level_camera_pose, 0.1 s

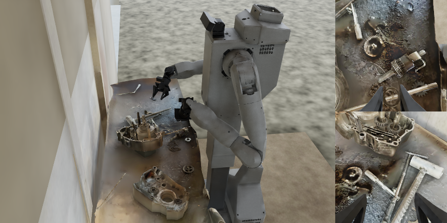R -68 1158 1865, -40 47 -79, -89 0 46, 59. L 74 1155 1599, -18 84 50, 98 14 12, 20. Camera 1319, 0 56 83, 100 0 0
R483790716460547421411500546059 L519789650482584550598514512020

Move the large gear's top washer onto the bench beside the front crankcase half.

R483789717463547420409499542058 L516796667491586550599513495017
